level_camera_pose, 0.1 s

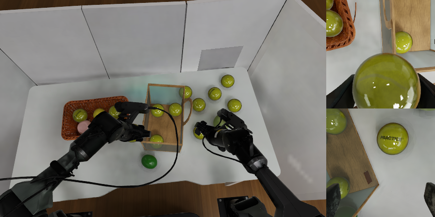R 162 785 258, -23 91 35, 81 37 -44, 86. L -120 716 245, 13 97 23, 99 -10 -14, 63. Camera 956, -1 90 43, 100 1 0
R541696314477591535581537456086 L470679311513597523599490486063

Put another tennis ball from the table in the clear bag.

R544707323480593531568536436087 L486678321525590535588494453050
